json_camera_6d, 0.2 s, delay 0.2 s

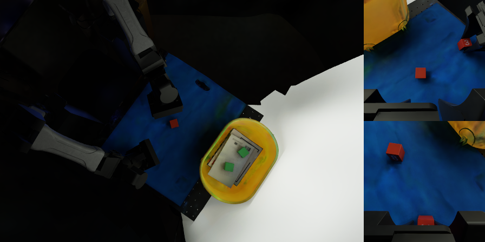R -150 143 1041, 49 -14 86, 43 90 -10, 40. L -59 -57 1001, 16 64 75, -96 28 -4, 57. Camera 1066, 0 -11 -99
{"right": {"position": [-0.150, 0.143, 1.041], "rotation": [0.757, -0.414, -0.505, 0.428, 0.899, -0.095], "gripper": 0.040}, "left": {"position": [-0.059, -0.057, 1.001], "rotation": [0.236, 0.716, -0.657, -0.959, 0.282, -0.037], "gripper": 0.057}}

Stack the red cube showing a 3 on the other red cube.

{"right": {"position": [-0.143, 0.145, 1.037], "rotation": [0.751, -0.410, -0.518, 0.421, 0.901, -0.104], "gripper": 0.000}, "left": {"position": [-0.075, -0.114, 0.978], "rotation": [0.242, 0.668, -0.704, -0.951, 0.307, -0.036], "gripper": 0.058}}
